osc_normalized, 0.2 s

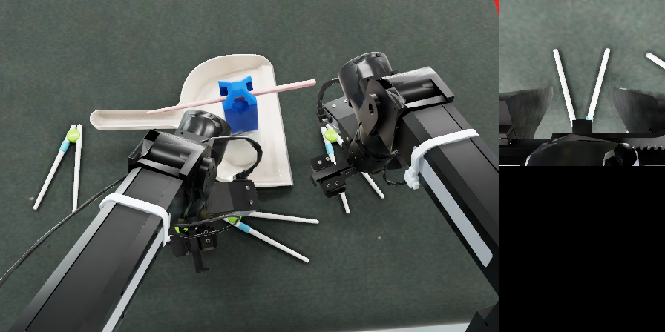R 476 -163 26, 0 0 -100, -32 95 0, 71. L 421 96 23, -1 7 -100, 99 15 0, 38. Camera 264 18 707, 33 -3 -94, -8 -100 0

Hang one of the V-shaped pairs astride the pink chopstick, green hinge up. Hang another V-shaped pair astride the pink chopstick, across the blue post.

[-0.003, 0.000, -0.034, 0.000, 0.000, 0.000, -0.69, 0.000, 0.000, -0.036, 0.000, 0.000, 0.000, 0.13]
